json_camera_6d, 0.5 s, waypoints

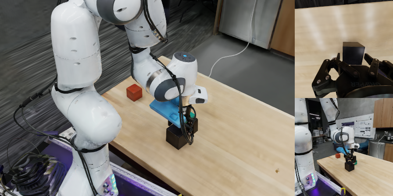R 120 126 1273, 0 76 65, -70 -47 55, 89. Camera 969, 0 -76 -64
{"arm": {"position": [0.120, 0.126, 1.273], "rotation": [-0.718, 0.455, -0.527, -0.696, -0.467, 0.545], "gripper": 0.089}}

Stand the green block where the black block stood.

{"arm": {"position": [0.158, 0.040, 1.323], "rotation": [-0.742, 0.435, -0.510, -0.671, -0.481, 0.565], "gripper": 0.089}}
